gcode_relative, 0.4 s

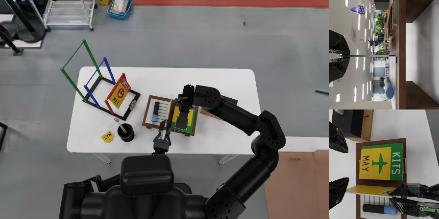R 478 -158 268, 26 -5 -97, 18 98 0, 48. L 424 -71 180, 98 -18 -11, 18 98 -1, 3. Camera 35 -48 1315, 37 -1 -93, 2 -100 2

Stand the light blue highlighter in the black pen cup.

T1 G91 G1 X0.0 Y0.0 Z0.0 A0.0 B0.0 C0.0 S47.6
T2 G91 G1 X-5.0 Y-26.5 Z-4.7 A16.7 B-3.1 C-0.4 S0.0
